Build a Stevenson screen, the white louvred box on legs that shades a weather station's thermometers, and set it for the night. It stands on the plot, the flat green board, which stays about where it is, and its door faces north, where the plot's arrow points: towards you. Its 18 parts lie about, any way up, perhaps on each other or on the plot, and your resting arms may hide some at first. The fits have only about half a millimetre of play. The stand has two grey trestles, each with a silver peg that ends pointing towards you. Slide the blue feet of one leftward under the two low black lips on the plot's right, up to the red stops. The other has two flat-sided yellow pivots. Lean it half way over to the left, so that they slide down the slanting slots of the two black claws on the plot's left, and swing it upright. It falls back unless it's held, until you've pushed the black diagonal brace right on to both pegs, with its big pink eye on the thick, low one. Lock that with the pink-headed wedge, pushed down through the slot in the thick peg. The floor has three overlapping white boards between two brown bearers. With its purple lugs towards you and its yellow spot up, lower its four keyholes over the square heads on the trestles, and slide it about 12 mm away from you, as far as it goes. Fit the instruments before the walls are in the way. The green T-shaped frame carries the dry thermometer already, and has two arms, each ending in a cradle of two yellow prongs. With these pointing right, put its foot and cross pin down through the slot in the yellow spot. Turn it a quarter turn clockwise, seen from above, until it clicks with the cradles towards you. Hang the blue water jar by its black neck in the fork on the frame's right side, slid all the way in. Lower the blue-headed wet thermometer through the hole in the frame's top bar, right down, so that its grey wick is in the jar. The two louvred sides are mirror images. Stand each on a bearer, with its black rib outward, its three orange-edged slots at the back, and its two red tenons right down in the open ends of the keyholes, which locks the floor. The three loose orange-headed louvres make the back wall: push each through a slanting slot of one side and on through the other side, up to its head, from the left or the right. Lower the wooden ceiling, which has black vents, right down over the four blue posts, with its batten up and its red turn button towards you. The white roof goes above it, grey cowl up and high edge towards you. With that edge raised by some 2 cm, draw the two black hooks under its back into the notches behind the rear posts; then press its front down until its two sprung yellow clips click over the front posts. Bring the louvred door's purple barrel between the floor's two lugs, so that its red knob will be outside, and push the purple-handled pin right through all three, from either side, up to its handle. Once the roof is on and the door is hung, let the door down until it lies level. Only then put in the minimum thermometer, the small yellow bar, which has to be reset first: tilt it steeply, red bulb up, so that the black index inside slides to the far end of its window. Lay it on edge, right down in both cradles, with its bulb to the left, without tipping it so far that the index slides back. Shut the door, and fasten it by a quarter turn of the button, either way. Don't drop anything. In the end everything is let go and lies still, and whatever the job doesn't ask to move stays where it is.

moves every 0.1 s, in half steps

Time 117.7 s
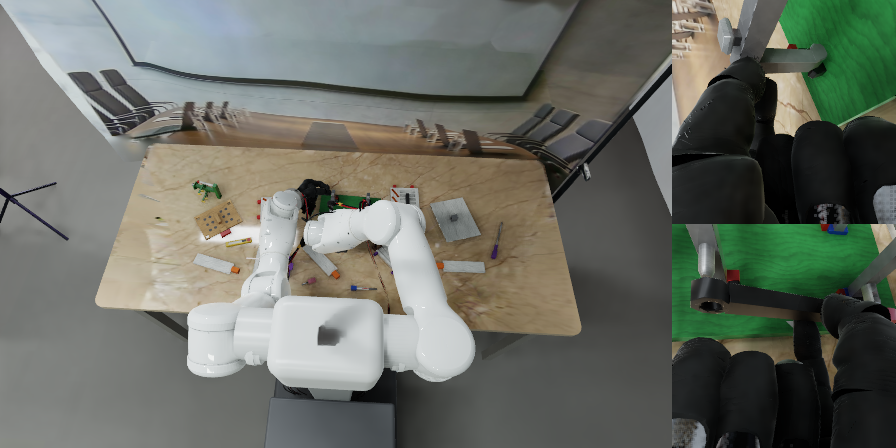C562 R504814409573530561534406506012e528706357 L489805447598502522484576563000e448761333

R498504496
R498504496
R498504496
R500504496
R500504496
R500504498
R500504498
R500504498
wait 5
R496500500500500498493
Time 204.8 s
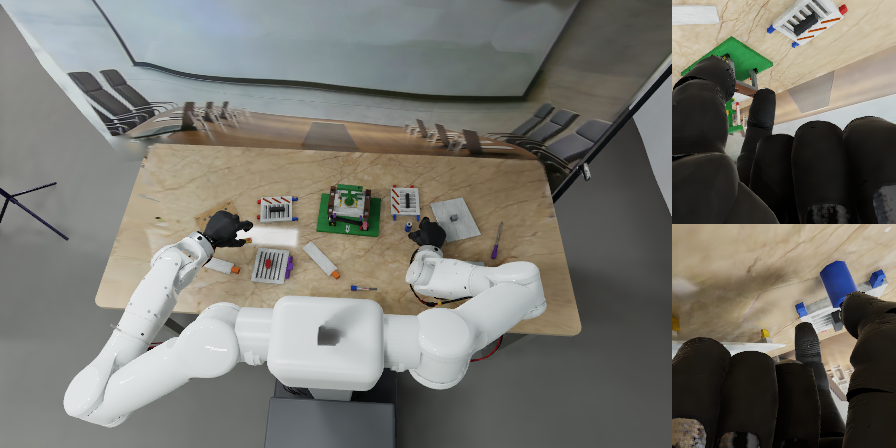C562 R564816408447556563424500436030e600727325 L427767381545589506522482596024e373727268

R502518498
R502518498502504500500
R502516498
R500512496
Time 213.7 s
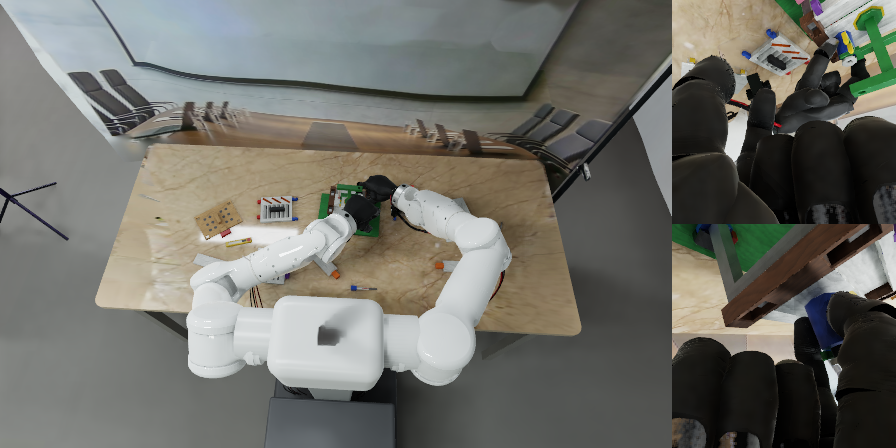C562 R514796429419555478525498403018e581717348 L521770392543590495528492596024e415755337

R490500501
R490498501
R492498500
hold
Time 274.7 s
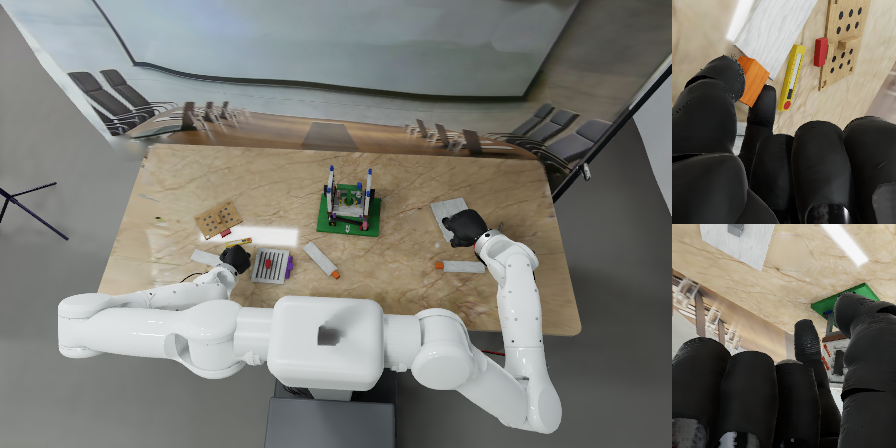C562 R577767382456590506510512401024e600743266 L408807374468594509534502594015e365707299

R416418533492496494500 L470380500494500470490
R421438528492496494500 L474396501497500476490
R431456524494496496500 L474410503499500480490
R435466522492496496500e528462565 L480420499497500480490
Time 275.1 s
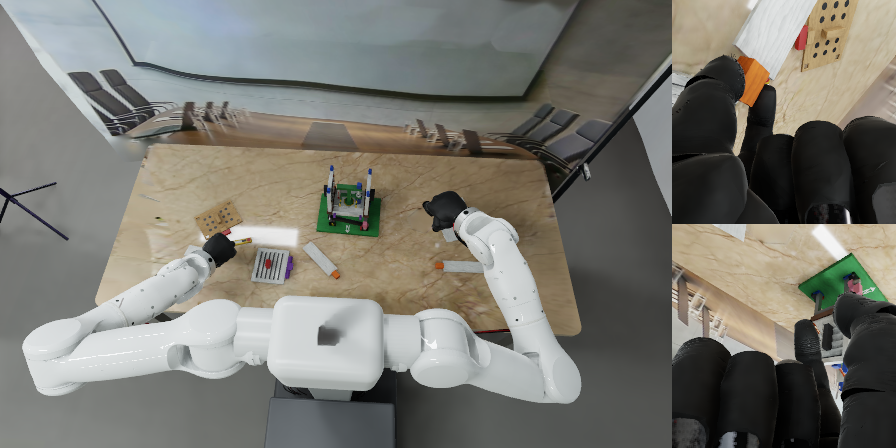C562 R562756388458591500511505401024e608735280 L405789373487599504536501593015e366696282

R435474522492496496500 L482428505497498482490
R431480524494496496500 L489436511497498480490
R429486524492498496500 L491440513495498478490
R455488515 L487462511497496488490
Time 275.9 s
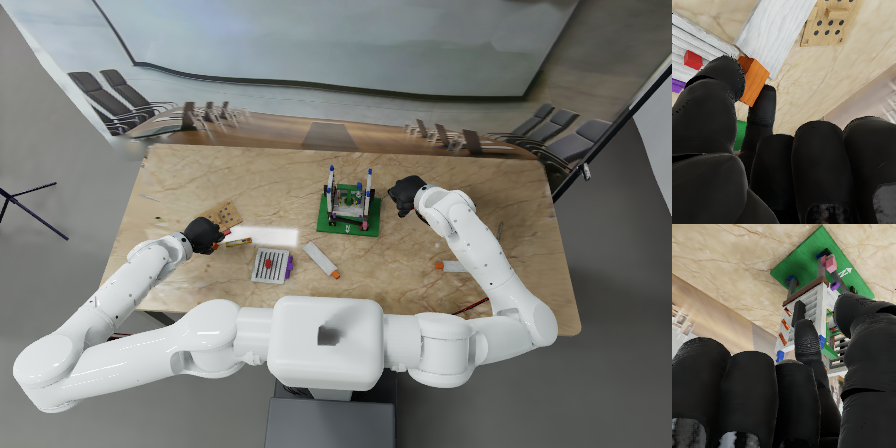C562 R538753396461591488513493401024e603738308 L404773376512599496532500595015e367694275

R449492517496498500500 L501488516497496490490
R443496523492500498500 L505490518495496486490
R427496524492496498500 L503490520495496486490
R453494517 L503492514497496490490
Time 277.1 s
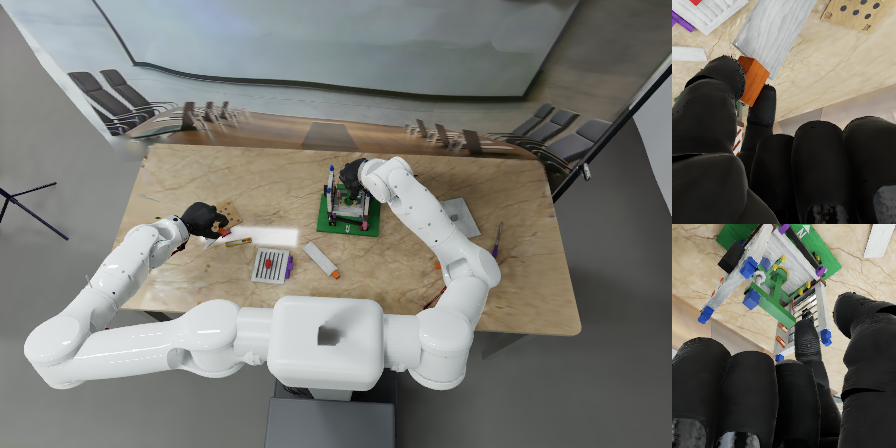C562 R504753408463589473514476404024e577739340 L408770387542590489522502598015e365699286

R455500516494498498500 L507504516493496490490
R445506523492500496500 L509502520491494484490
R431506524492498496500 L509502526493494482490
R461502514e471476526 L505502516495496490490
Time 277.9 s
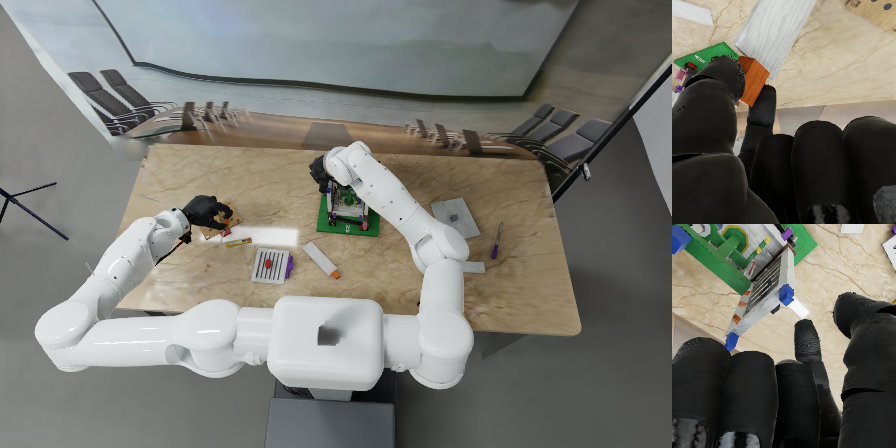C562 R483758416466586463514466407024e558732351 L412770394561577485514507599015e364702294

R459514516494500498500 L507504516495496490490
R447520521494500498500 L509504520493494484490
R435524524492500496500 L511504521491494482490
R461516516494500496500 L507506512493496490490
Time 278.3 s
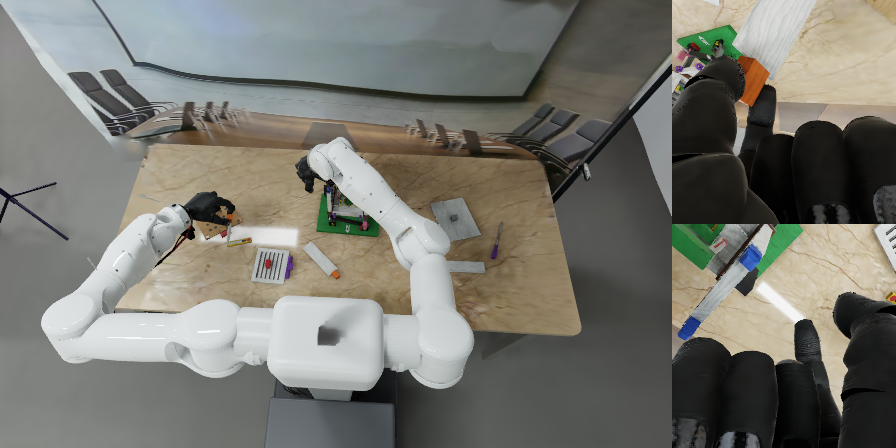C562 R472762420467585458514461409024e547730354 L414770399570570485511510599015e365704299

R486504509 L509504518493494484490
R502498504 L514504529489490475490
R500496502 L518508535486490473490
R500496500 L520508535486490473490
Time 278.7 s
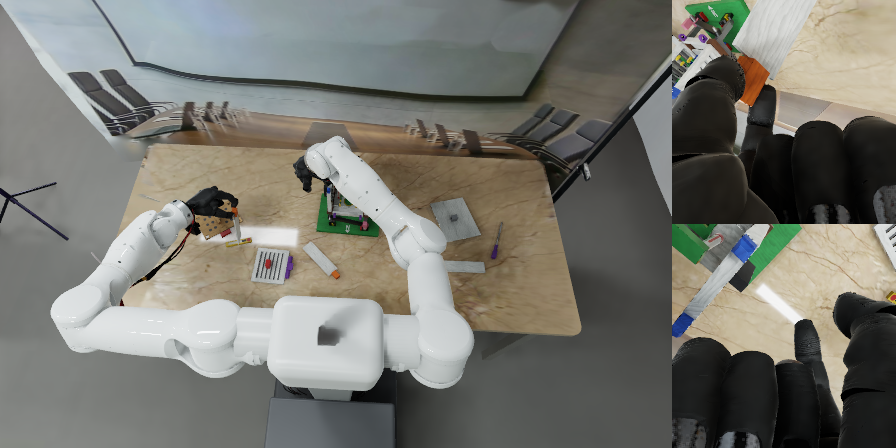C562 R472763420467585458513460409024e545729354 L417770405583555486507516599015e366707304

R500496500 L518508535486490473490
R500496502 L518508533487490475490
L518508533487490475490
L518506533486490473490
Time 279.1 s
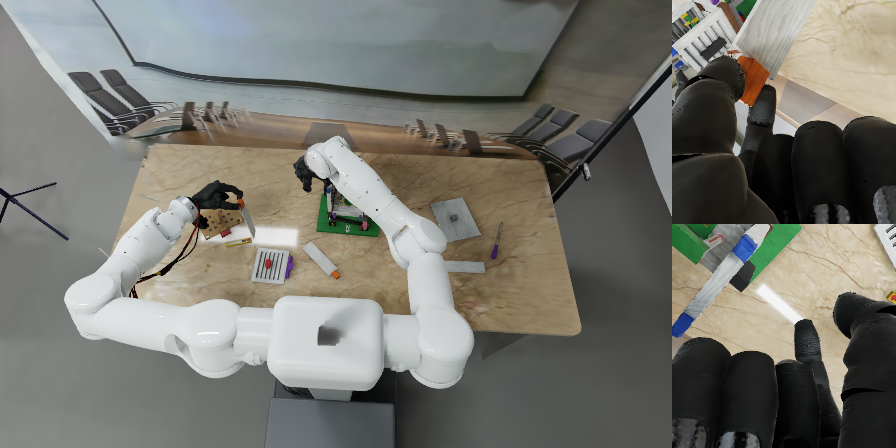C562 R472763420467585458513460409024e545729354 L420770413593535489503524597015e368711312

R500496500 L518508533486490473490
R500496500 L520508533488490473490
L520508533488490473490
L520508533486490473490
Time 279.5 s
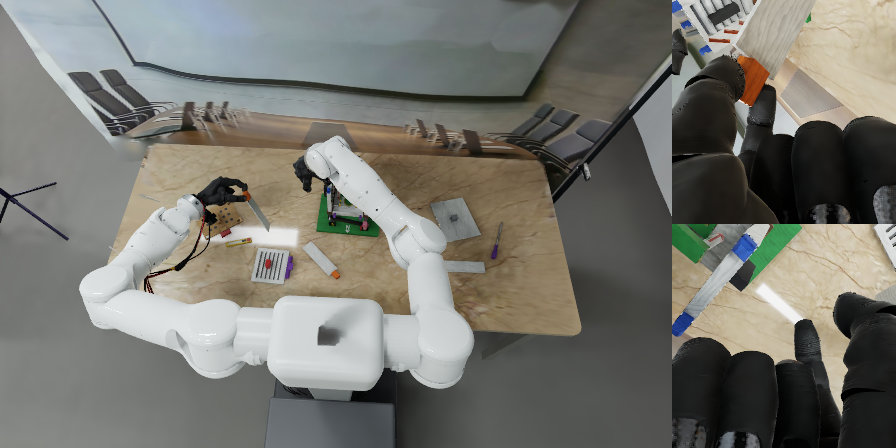C562 R472763420467585458513460409024e545729354 L424770420599514495500532595015e371716318

L520508533486490473490
L520508533486490473490
L520510531486490473490
L520512531487488475490
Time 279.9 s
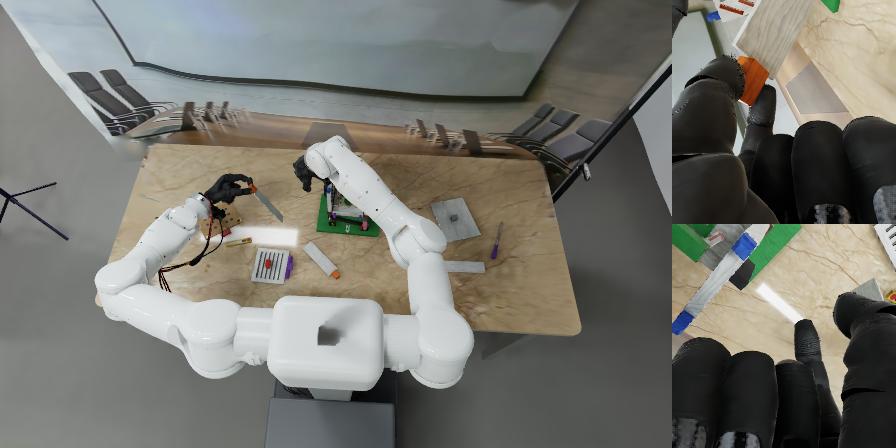C562 R471763420467585458514460409024e545728354 L427771427600493503500541591015e374721324

L522516529485488475490
L522518527485488475490
Re508492504 L521520525485486475490
Re508492504 L519522523485486477490
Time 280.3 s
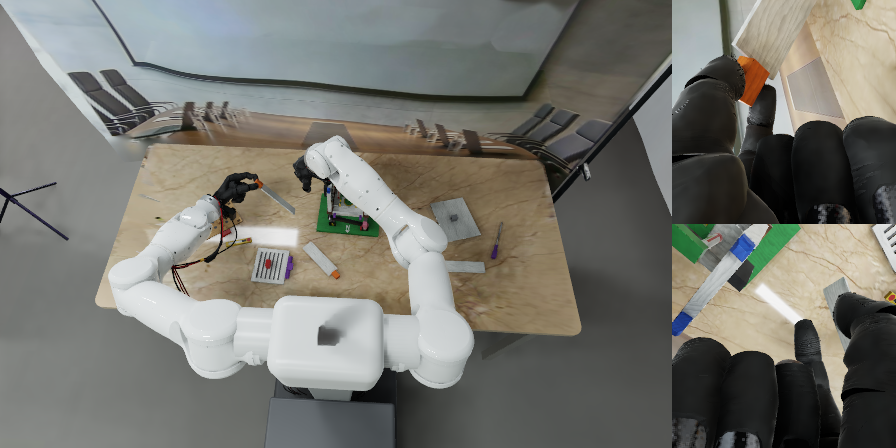C562 R472763420467585458514460409024e545728355 L431774433596476515499550586015e378726328

L519526519483486477490
L519528519483484477490
L521530517483484477490
L521532517481486477490
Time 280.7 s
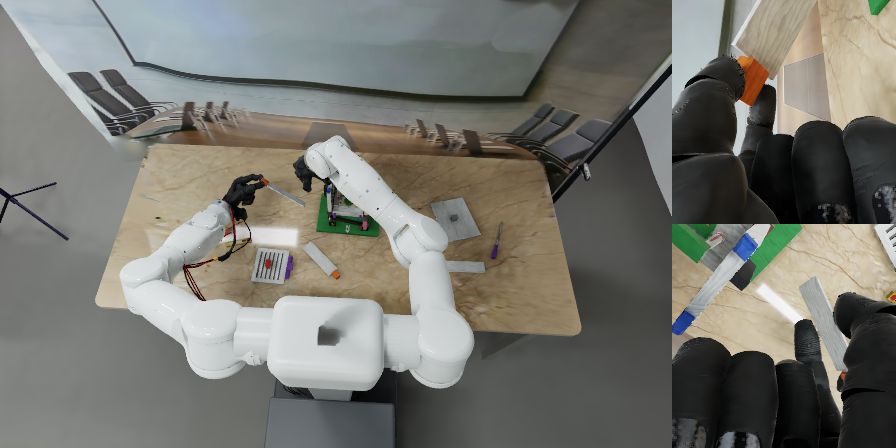C562 R472763420468585458514460409024e546727355 L434778437589464528499560580015e381730329

L519532517481486477490
L519530517481484479490
L521532517481484479490
L523530517483484477490
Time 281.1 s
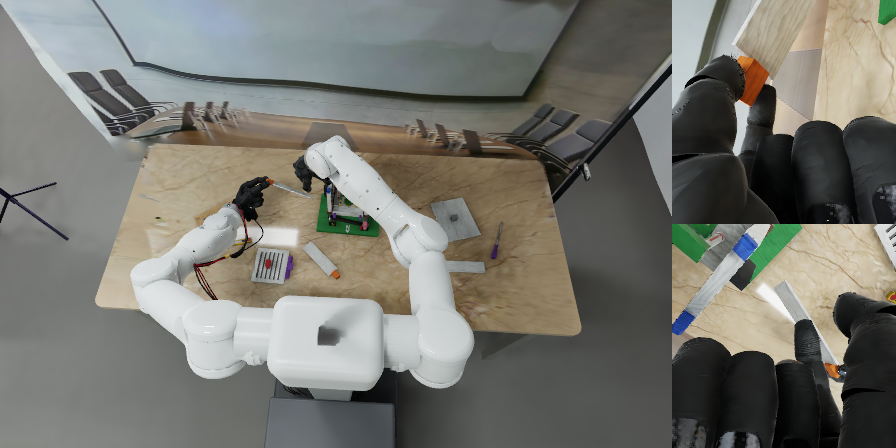C562 R472763420467585458514460409024e546727355 L437785442576454546501571570015e385736331

L523530517483484477490
L521530515481484477490
L521528515483486479490
L519526513485490483490
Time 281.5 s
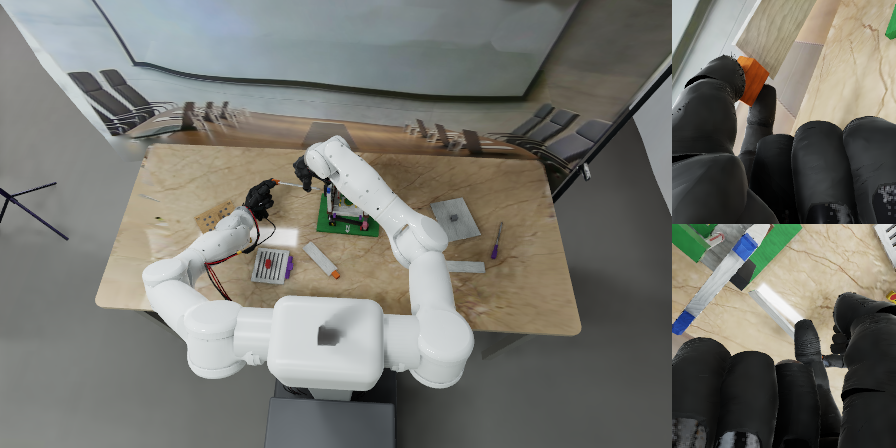C562 R472763420467585458514460409024e546727355 L441791445563450560505579561015e390740333

L512516507491494490490
L512510505496496496490
L514510505498498496490
L516508503
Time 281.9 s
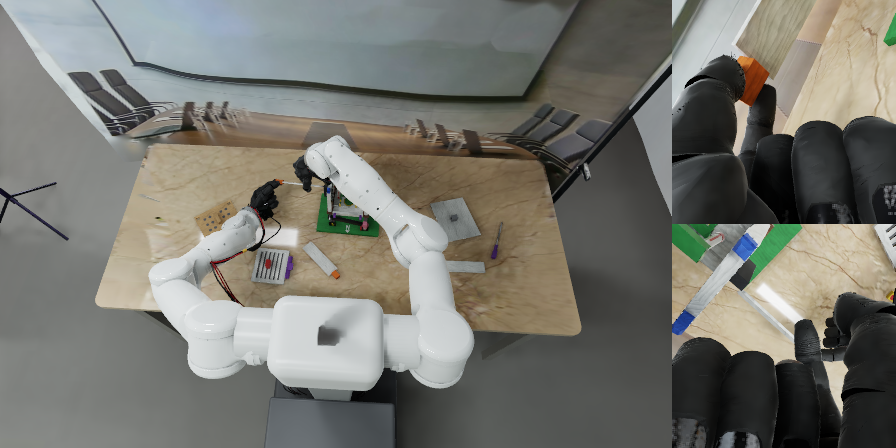C562 R472763420467585458514460409024e546727355 L444793447560450563506581558015e393742334

L514508501498498498490
L512508501
L514506501498498496490
L514508503
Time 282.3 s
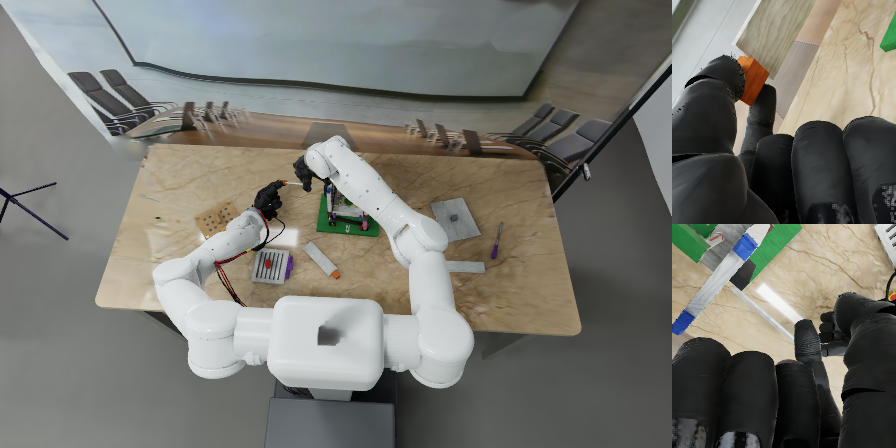C562 R472763420467585458514460409024e546727355 L446794447558450564507582557015e394743335

L508504502
hold
hold
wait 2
L500500498502500498490
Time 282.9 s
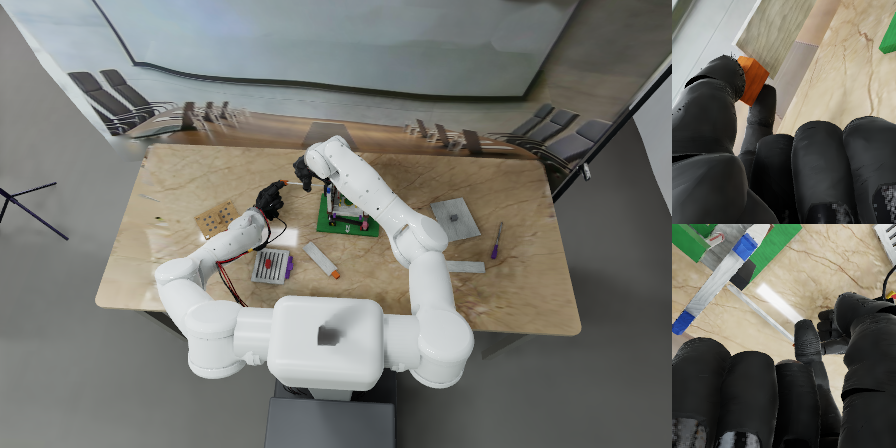C562 R472763420467585458514460409024e546727355 L447795447558450564507582557015e395744335

L500500498504500498490
L506502498
L512502497
L512500497
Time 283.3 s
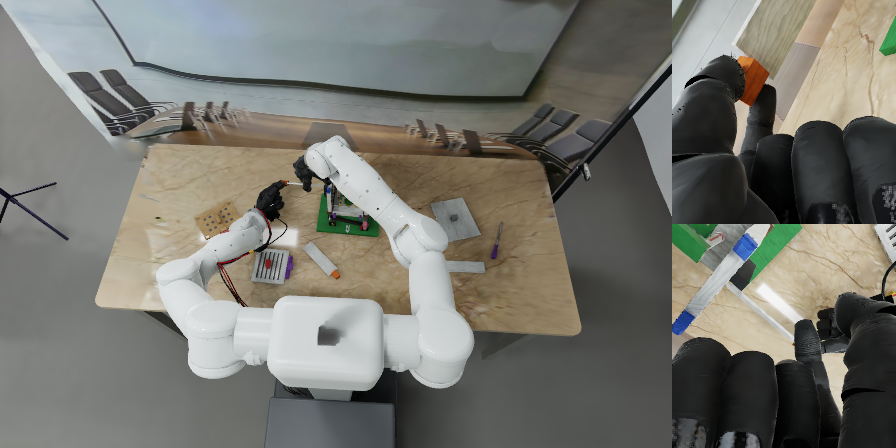C562 R472763420467585458514460409024e546727355 L448795447557448564507581559015e396745335

L514500497
L514500499
L516500497
L518500497
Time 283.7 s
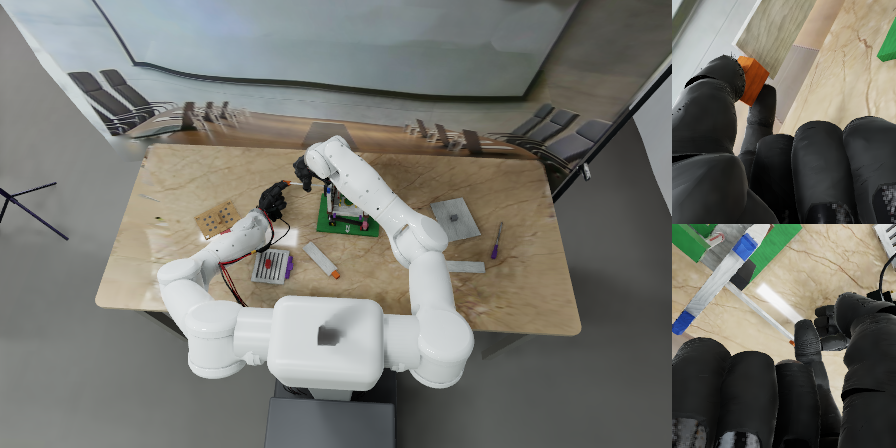C562 R472763420467585458514460409024e546727355 L450795447557448564507581559015e396745335

L514500497
L514500497
L516502497
L518502497
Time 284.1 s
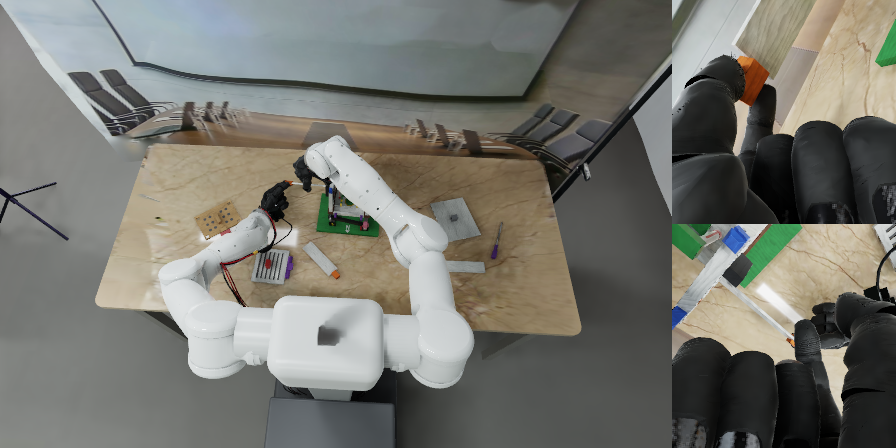C562 R472763420467585458514460409024e546727355 L452795447557448564507581559015e397745335

L520502497
L520500497
L516500497
L516500497
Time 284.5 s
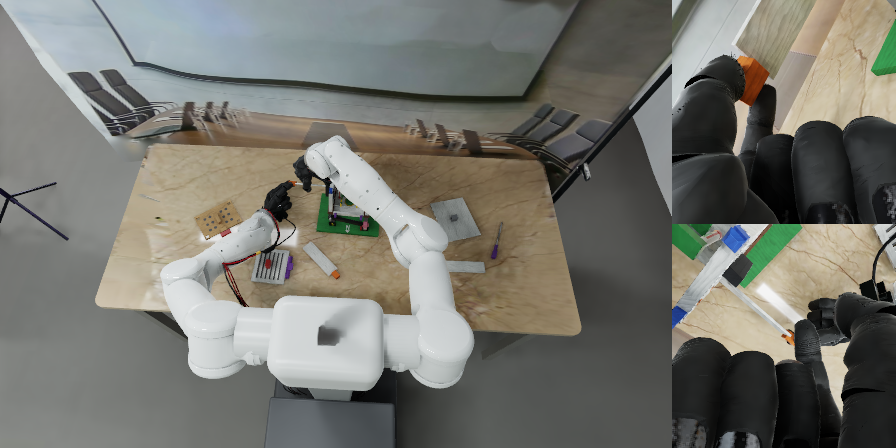C562 R472763420467585458514460409024e546727355 L454795446557448564507581559015e398746336

L518502497
L518502495
L518502495
L518502497
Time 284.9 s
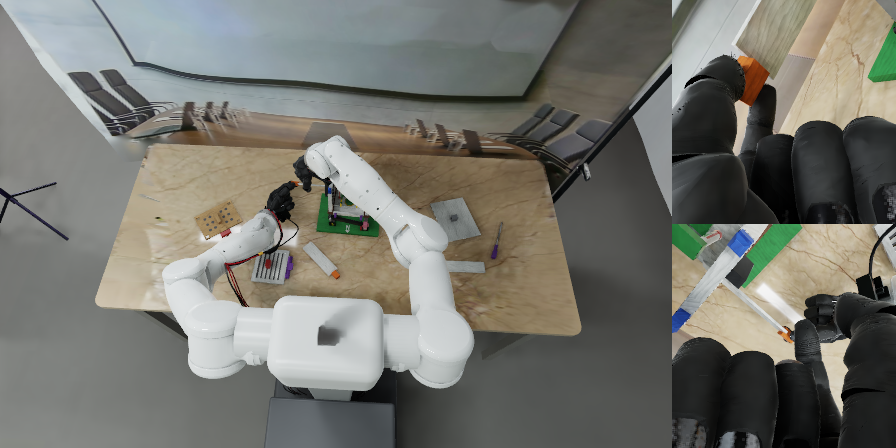C562 R472763420467585458514460409024e546727355 L457795446557448564507581559015e399746336

L518500497
L518500495
L518500495
L516502497
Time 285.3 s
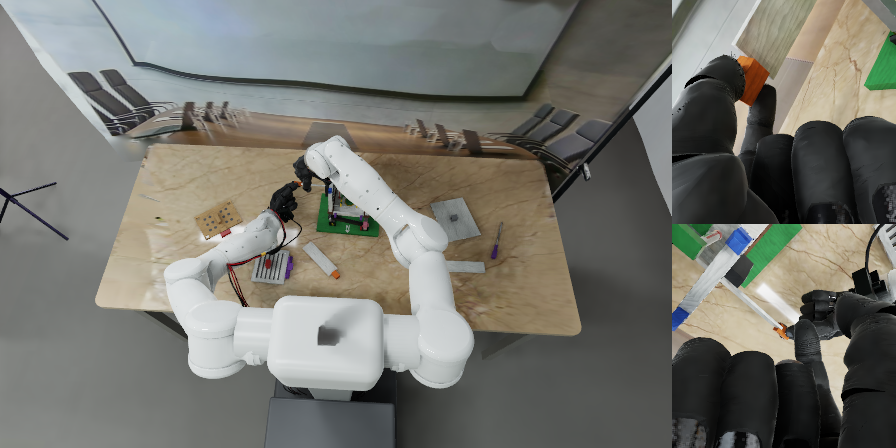C562 R472763420467585458514460409024e546727355 L460794446557448564507581559015e400747336

L518502497
L518502497
L516502497
L516502495
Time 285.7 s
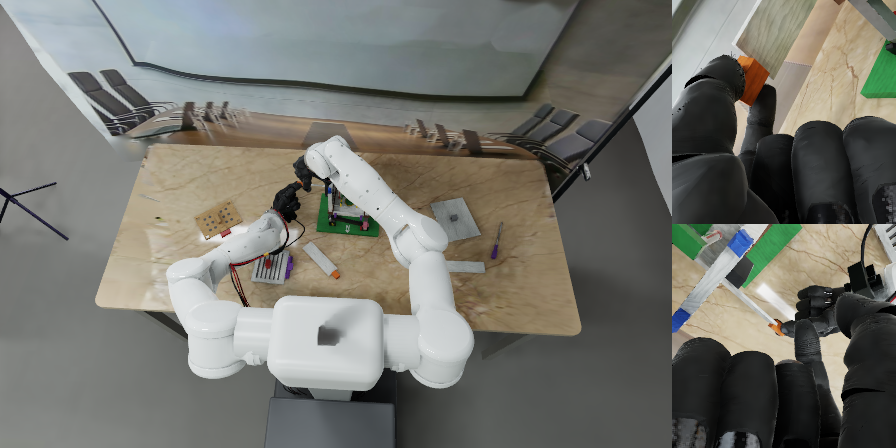C562 R472763420467585458514460409024e546727355 L462794446557448564507581559015e401747337

L518502495
L518502495
L518502497
L518502497
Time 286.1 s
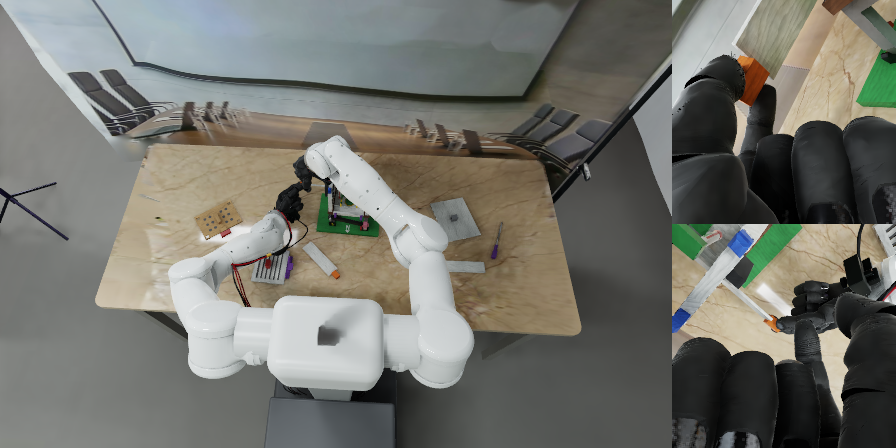C562 R472763420467585458514460409024e546727355 L465795445557448564508581559015e402748337

L516502497
L514502497
L516502495
L516502495
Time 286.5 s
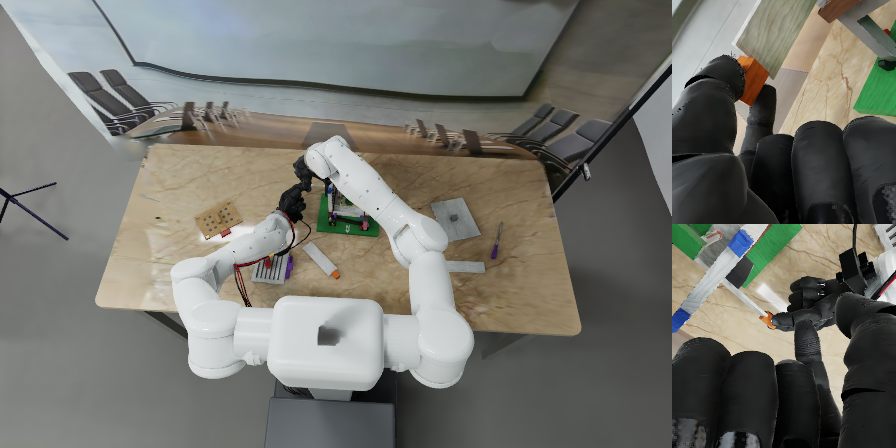C562 R472763420467585458514460409024e546727355 L467795445557448564507581559015e403748337

L518502495
L520502497
L518502497
L516502495
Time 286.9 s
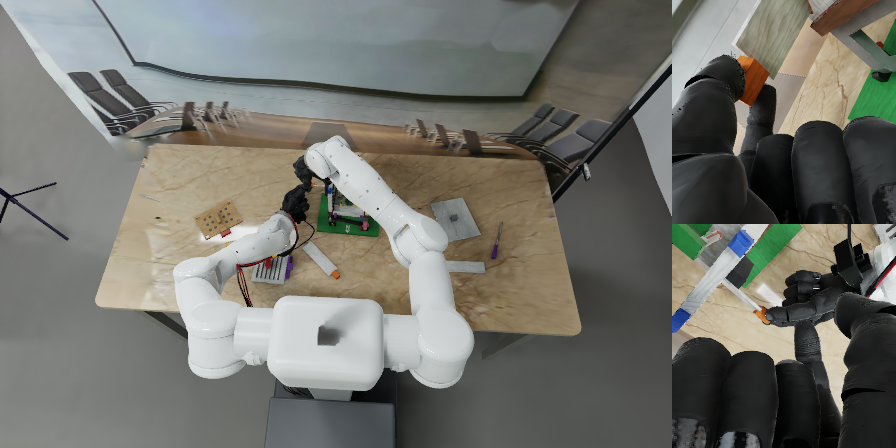C562 R472763420467585458514460409024e546727355 L470795445557448564508581559015e404749338

L514502497
L516502497
L518502495
L516502497
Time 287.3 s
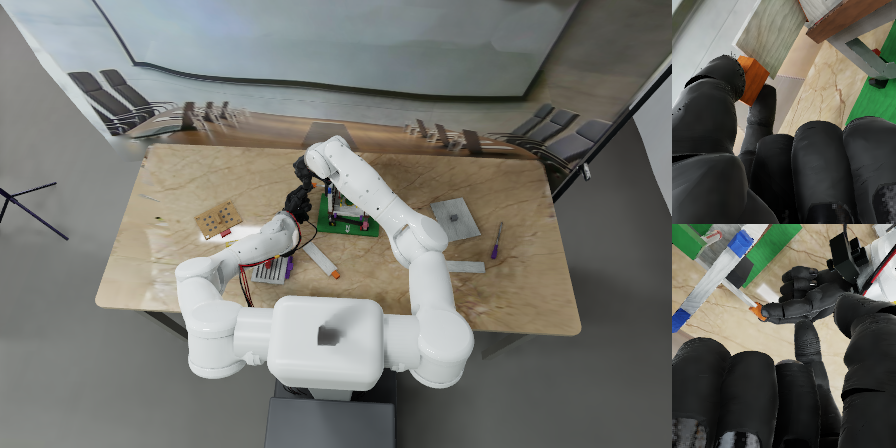C562 R472763420467585458514460409024e546727355 L472795444557448564507581559015e405749338

L516502497
L516502495
L516502497
L512502497
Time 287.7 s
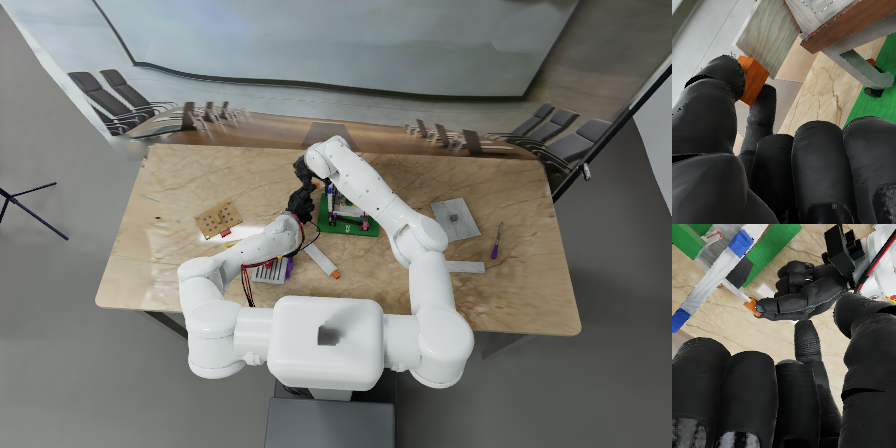C562 R472763420467585458514460409024e546727355 L475794444557448564508581559015e407749338

L508502498
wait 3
L502502498
L504500498498498502490
L510500497
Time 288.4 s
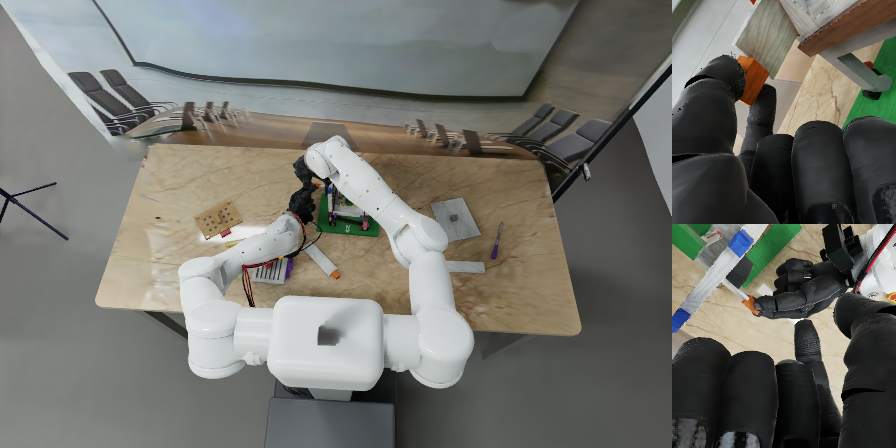C562 R472763420467585458514460409024e546727355 L476795444557449565506581558015e407750339

L516500497
L516502497
L516502497
L514500497
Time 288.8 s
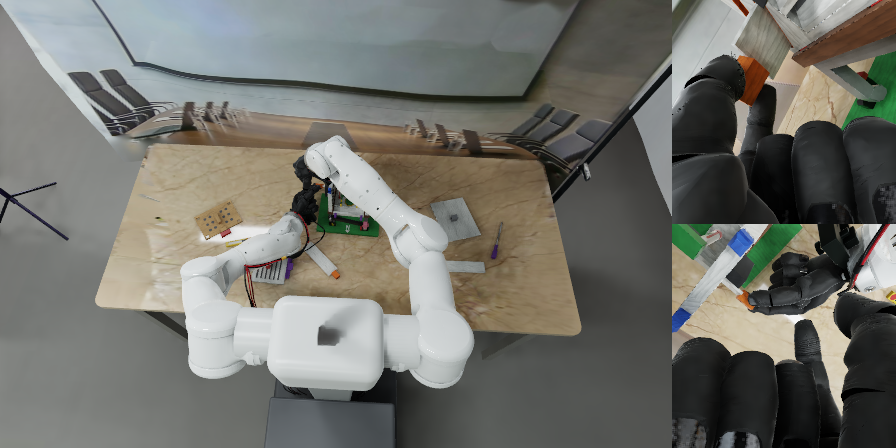C562 R472763420467585458514460409024e546727355 L478795443557449565506581558015e408750339

L514500497
L514500497
L516502497
L516502497
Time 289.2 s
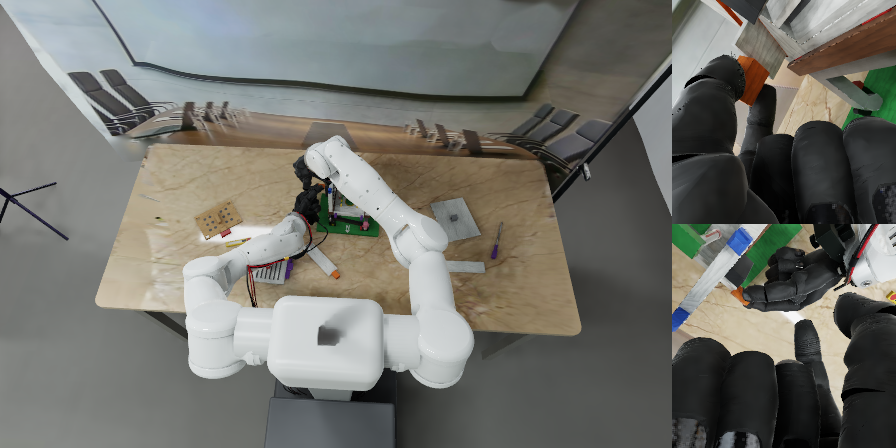C562 R472763420467585458514460409024e546727355 L480795443557449565506581558015e409750339

L516500497
L516500497
L516500497
L514502497
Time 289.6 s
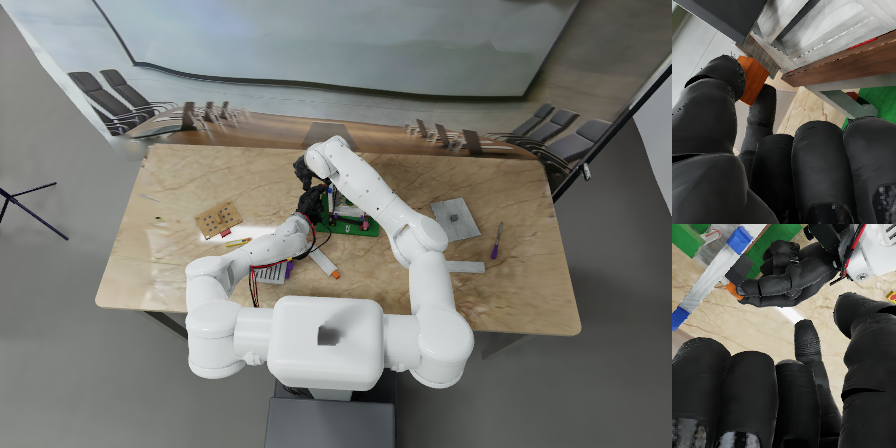C562 R472763420467585458514460409024e546727355 L483794443557449565506581558015e411751340

L514502499
L516502497
L510502497
L504502498
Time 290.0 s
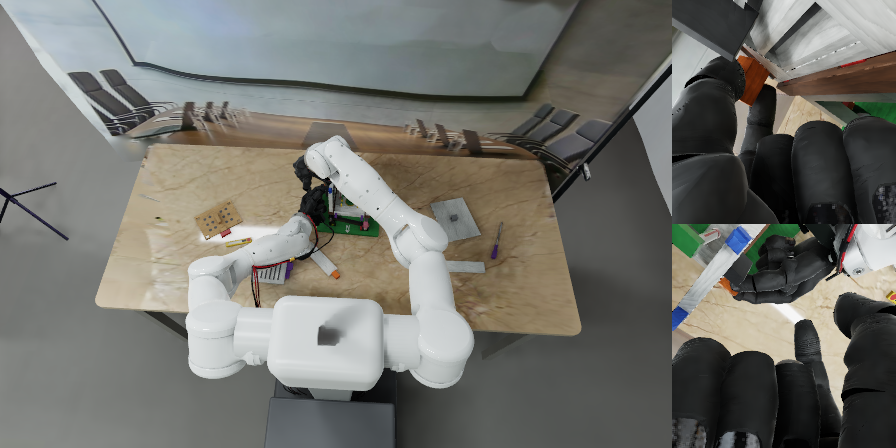C562 R472763420467585458514460409024e546727355 L485794443557449565506581558015e412751340

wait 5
L502500500
L504500500502500500490
L504500500
L504502500504500500490
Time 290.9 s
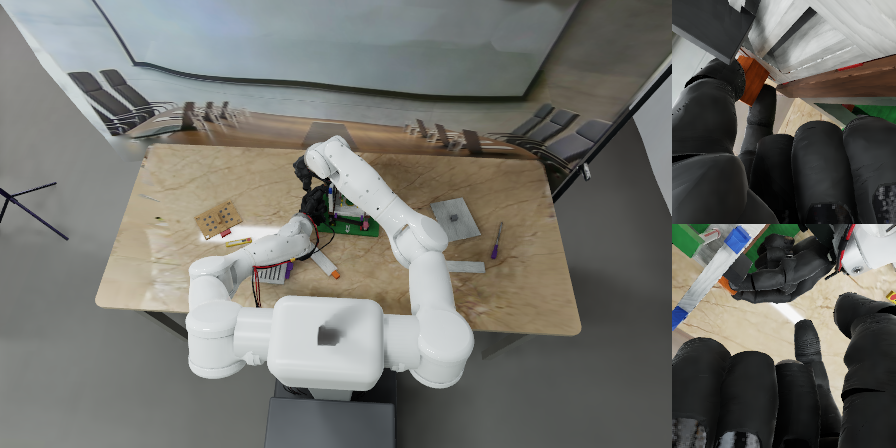C562 R472763420467585458514460409024e546727355 L486794443557448564506580559015e413752340

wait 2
L500500500
hold
L500498500
hold
L502500496500500500514
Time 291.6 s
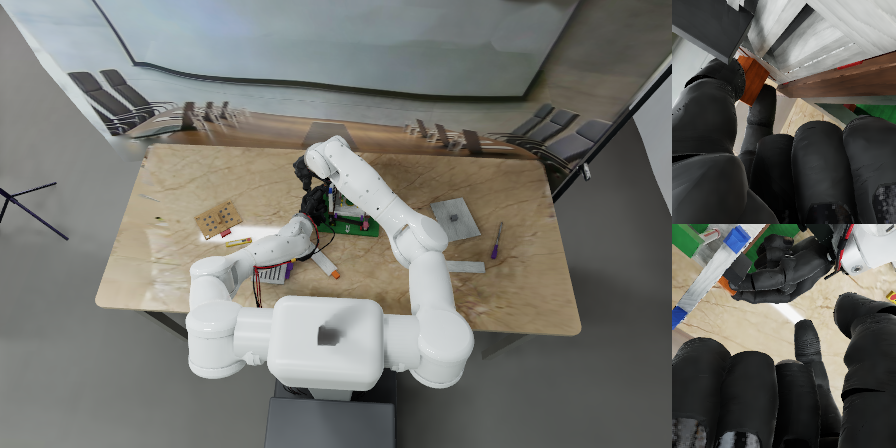C562 R472763420467585458514460409024e546727355 L486794443557448563506580560015e413752340

L502502494
L504502494500500500513
L502502496500500500506
hold
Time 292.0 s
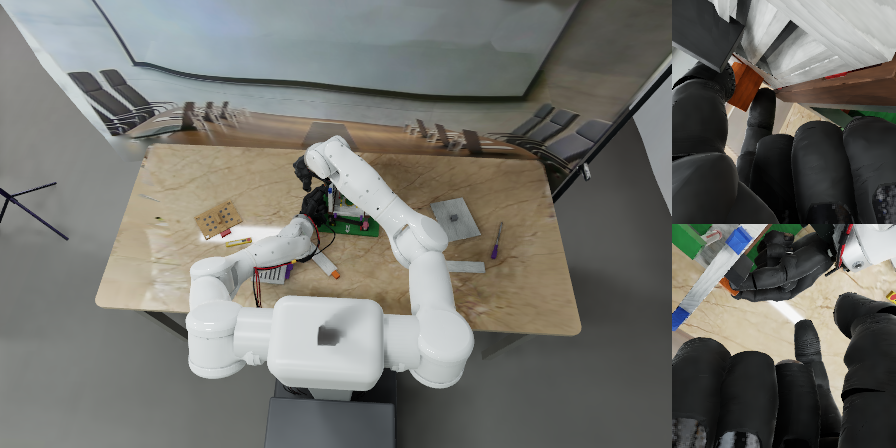C562 R472763420467585458514460409024e546728355 L486795442557448563506580560024e413752339

hold
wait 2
R505508490508488502500 L470504496
R511516477514476501500 L440506495
R511520477510480499500 L440506499
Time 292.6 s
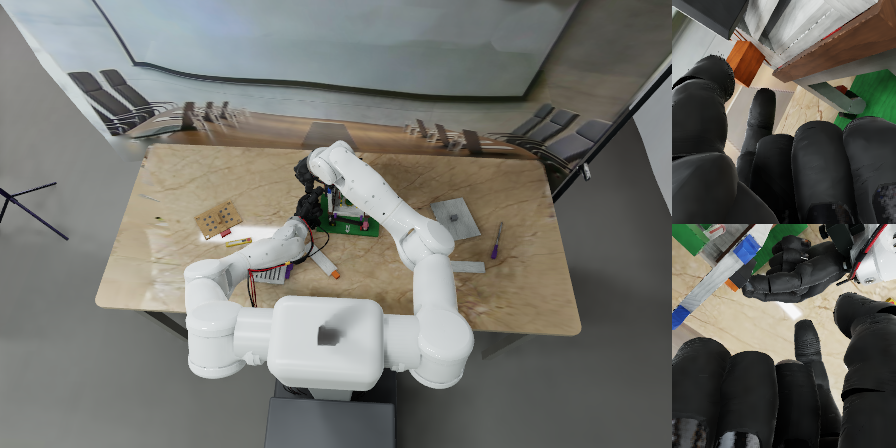C562 R473764418471587460523466409024e551730353 L480796440558448563506580560024e409751338

R509520475512478501500 L452492493507502512500
R512522469516470501500 L463484480513510521500
R518528465518468499500 L459482474516512529500
R514526465518468501500 L461478474516512531500
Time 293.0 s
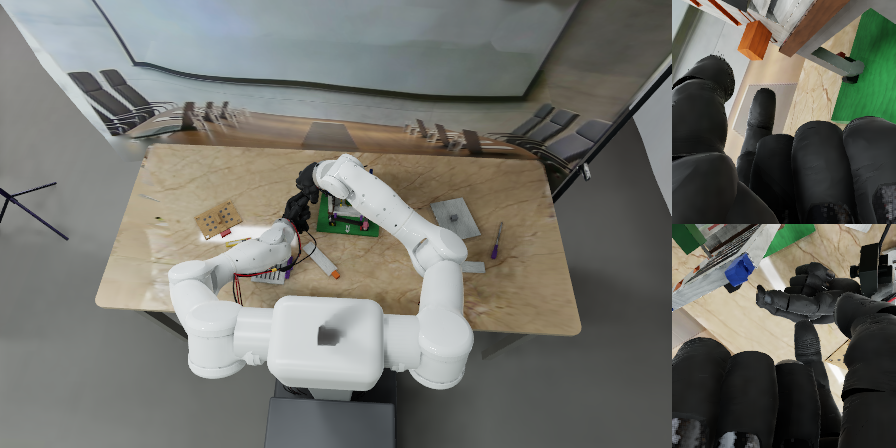C562 R475768413478591466542477412024e560735349 L473795435570454554498575566024e400748335

R514528463518466501500 L464474472516514531500
R516528463518468499500 L464476472516514531500
R516528463518468499500 L462476472516512531500
R516528463518466501500 L464476472518512531500
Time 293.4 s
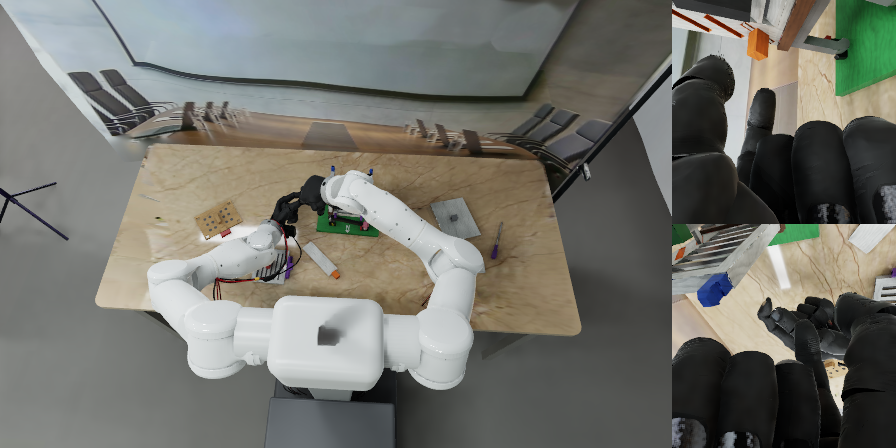C562 R478772406485596475562490423024e570739344 L468791428585467541489565575024e390740333

R516528463516468501500 L464476472518512531500
R516528463516468501500 L464476472516512531500
R516528465518468501500 L464476472516514531500
R518528465518468499500 L464474472516514531500
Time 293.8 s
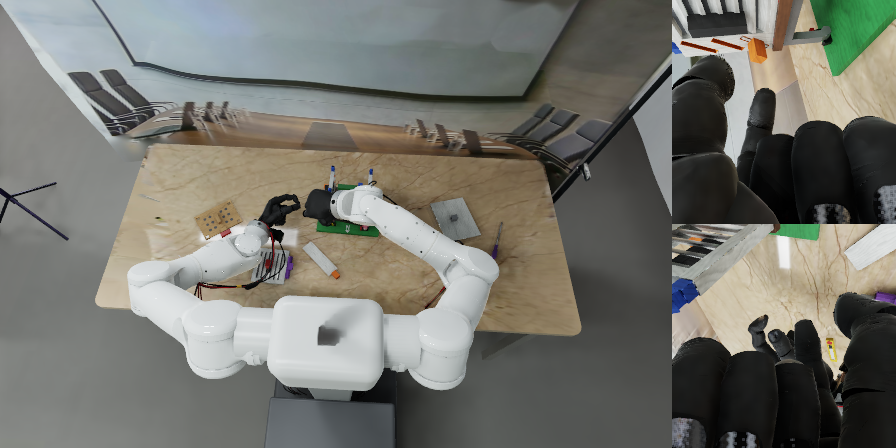C562 R482777400488598485579500439024e579740338 L462788421594484528484553583024e382733329

R516530463516468499500 L464474472516512531500
R514532463516468501500 L466474472518512531500
R516534463518468501500 L466476472518512531500
R518536461518468499500 L464476472516512531500
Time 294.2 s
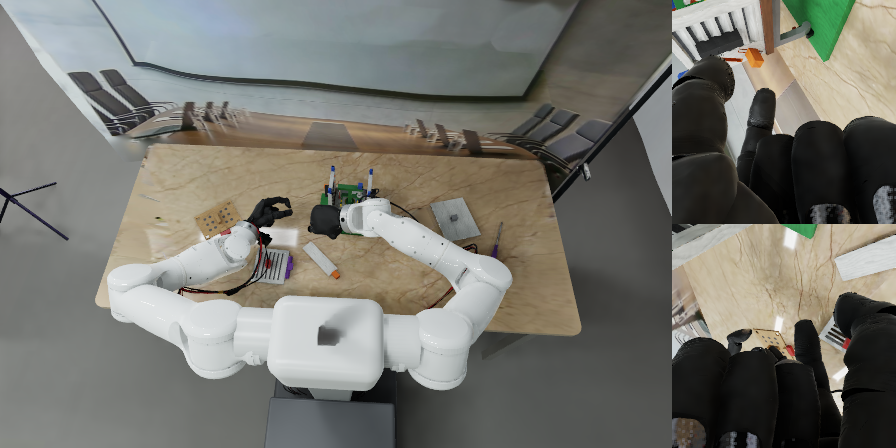C562 R485783393490599497591508460024e586740333 L456785414598504518482539590024e375725323

R516538461516468499500 L464474472516512529500
R516540463516468499500 L466472472516514529500
R516544463516468499500 L466474470516514531500
R518546463516468499500 L466474472518512531500
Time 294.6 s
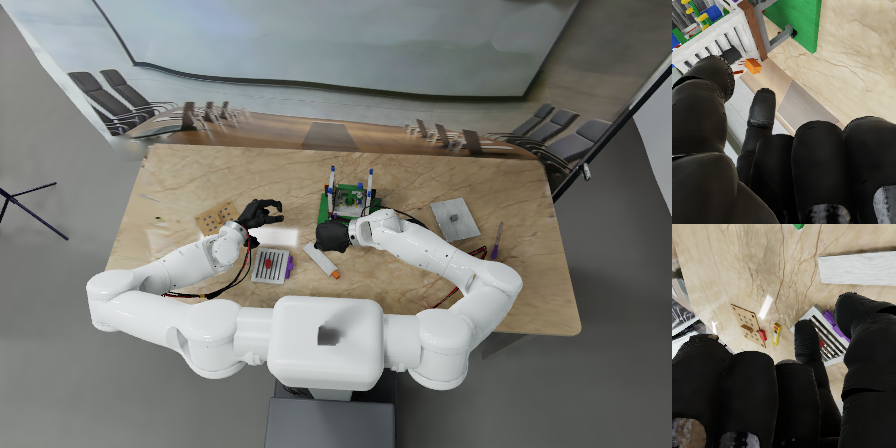C562 R488790386489599509598512485024e591739329 L450781407596525509485525596024e370718316

R518546463516468501500 L466476472518512531500
R518546465516468501500 L468476470516512529500
R518546465516468499500 L466474470516512529500
R518544467516468499500 L466474470516514531500
